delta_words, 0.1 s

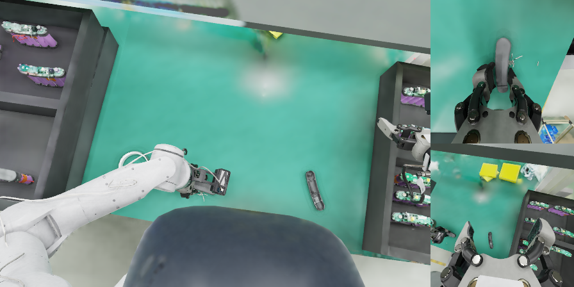R 402 699 214, -9 59 80, 100 4 9, 121. L -57 1051 107, 26 96 -6, -24 1 -97, 25. Camera 1068, 0 98 22, 100 0 0

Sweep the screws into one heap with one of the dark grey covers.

R right 0 tipaway 0 L left 1 up 4 near 1 tipaway 0 close 25
